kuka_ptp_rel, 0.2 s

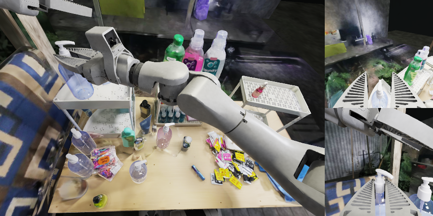R joints -19 24 -42 -51 19 -22 12, 641 450 467, 49 86 -16, 86 -50 -2, 26. L joints -5 68 48 -63 -45 37 -64, 719 397 563, 69 -56 -46, -63 -77 0, 64. Camera 248 234 753, 56 -14 -82, -11 -99 10

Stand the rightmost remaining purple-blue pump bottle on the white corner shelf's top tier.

R: PTP_REL {A1 0.85, A2 -1.03, A3 -2.67, A4 1.57, A5 3.01, A6 2.17, A7 -0.95}
R: GRIP(0.4)
L: GRIP(65.8)
